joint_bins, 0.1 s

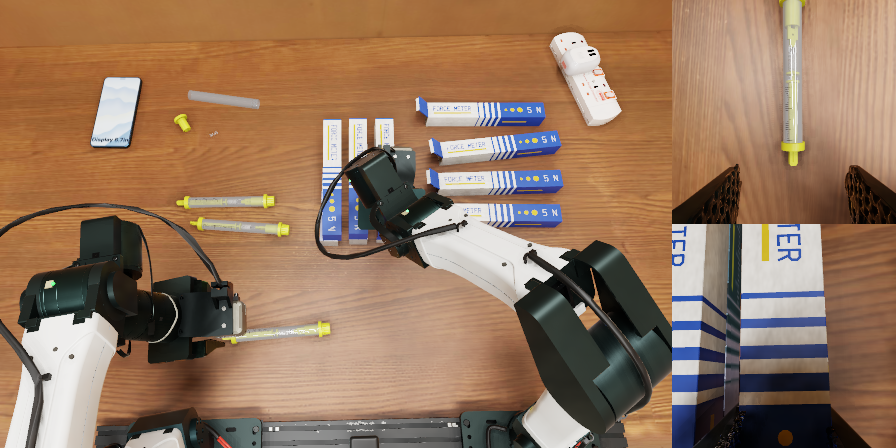R joints 35 107 60 -15 19 31, 379 -58 47, 55 -1 -83, -4 -100 -1, 32. L joints 8 66 47 -74 25 96, 162 202 130, 3 -42 -91, -100 -5 0, 50. Camera 68 26 801, 34 0 -94, -3 -100 -1

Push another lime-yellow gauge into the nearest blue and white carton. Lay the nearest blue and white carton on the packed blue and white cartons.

128 128 128 128 128 128 77 129 128 128 128 128 129 131
